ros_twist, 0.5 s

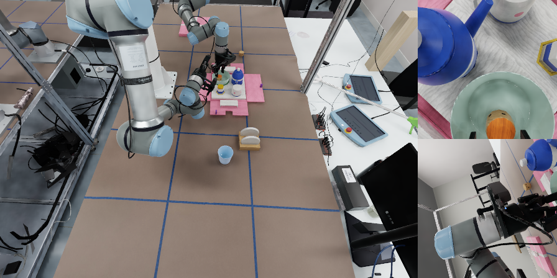R 347 -92 271, 27 96 0, -33 9 -94, 57. L 422 60 65, -1 0 -100, -69 -72 0, 56. Camera 401 -1120 1004, -2 56 -83, 100 4 0

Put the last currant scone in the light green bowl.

right_twist: {linear: {x: 0.018, y: 0.211, z: -0.039}, angular: {x: 0.00, y: 0.00, z: 0.00}}
right_gripper: {position: 0.058}
left_twist: {linear: {x: 0.120, y: 0.254, z: 0.007}, angular: {x: 0.00, y: 0.00, z: -0.01}}
left_gripper: {position: 0.059}
